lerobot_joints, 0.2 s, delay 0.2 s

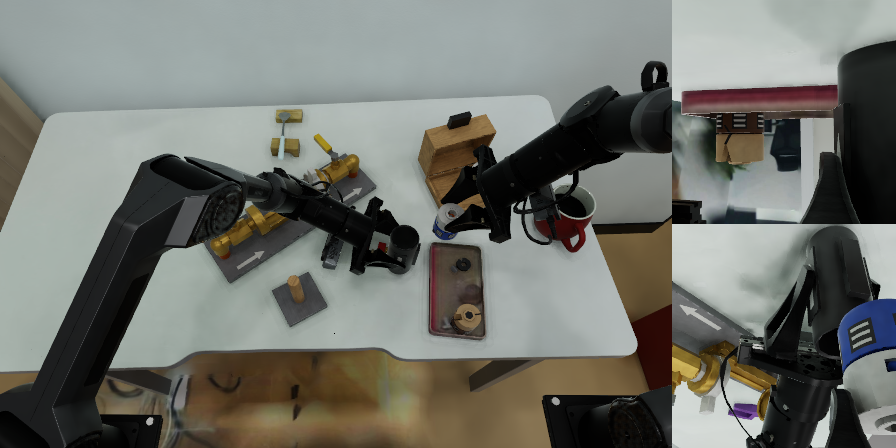R joints 1 105 -52 47 50 56, 300 -166 185, 3 55 -83, -100 3 -1, 40. L joints -29 156 -94 -85 58 -35, 304 -100 51, -26 -84 -48, 95 -30 0, 50. Camera -10 0 728, 48 2 -87, -3 -100 -3
{"right_j1.pos": 1.5, "right_j2.pos": 105.0, "right_j3.pos": -52.0, "right_j4.pos": 47.2, "right_j5.pos": 49.8, "right_j6.pos": 56.5, "right_grip.pos": 40, "left_j1.pos": -29.1, "left_j2.pos": 156.0, "left_j3.pos": -94.5, "left_j4.pos": -85.1, "left_j5.pos": 57.6, "left_j6.pos": -34.5, "left_grip.pos": 50}

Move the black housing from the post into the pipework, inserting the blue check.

{"right_j1.pos": 9.0, "right_j2.pos": 106.8, "right_j3.pos": -53.2, "right_j4.pos": 50.4, "right_j5.pos": 45.7, "right_j6.pos": 60.1, "right_grip.pos": 0, "left_j1.pos": -29.0, "left_j2.pos": 156.4, "left_j3.pos": -94.9, "left_j4.pos": -85.3, "left_j5.pos": 58.0, "left_j6.pos": -34.4, "left_grip.pos": 9}
